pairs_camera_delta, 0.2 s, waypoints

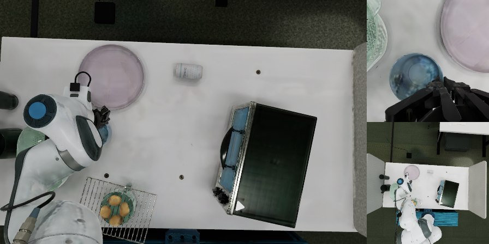R -291 5 837, -2 4 100, 71 -70 4, 4. Camera 935, 3 -4 -100

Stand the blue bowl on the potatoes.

position x=+7 y=+32 z=-76 rotation rx=-0.3 ry=-0.7 rz=-7.9 grip=-4
